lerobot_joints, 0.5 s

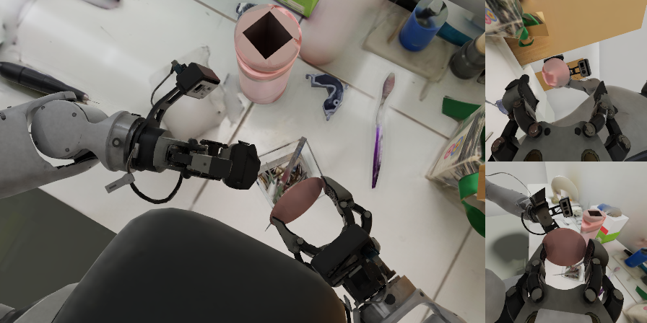R joints -92 -33 64 -132 -52 -21 4, 294 -24 256, 37 92 -9, 93 -37 3, 74. L joints 85 -40 -55 -110 -37 -34 -36, 295 53 265, 23 -94 24, -24 19 95, 108. Camera 168 -11 1183, 14 8 -99, 48 -88 0
{"right_j1.pos": -92.3, "right_j2.pos": -33.1, "right_j3.pos": 63.9, "right_j4.pos": -131.6, "right_j5.pos": -52.0, "right_j6.pos": -20.8, "right_j7.pos": 3.7, "right_grip.pos": 61, "left_j1.pos": 85.0, "left_j2.pos": -40.4, "left_j3.pos": -55.0, "left_j4.pos": -109.6, "left_j5.pos": -37.0, "left_j6.pos": -34.5, "left_j7.pos": -36.0, "left_grip.pos": 90}

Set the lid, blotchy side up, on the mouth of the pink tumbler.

{"right_j1.pos": -93.1, "right_j2.pos": -38.1, "right_j3.pos": 62.1, "right_j4.pos": -130.8, "right_j5.pos": -55.2, "right_j6.pos": -19.9, "right_j7.pos": -2.5, "right_grip.pos": 50, "left_j1.pos": 83.5, "left_j2.pos": -42.0, "left_j3.pos": -53.5, "left_j4.pos": -108.0, "left_j5.pos": -40.6, "left_j6.pos": -34.7, "left_j7.pos": -39.5, "left_grip.pos": 86}
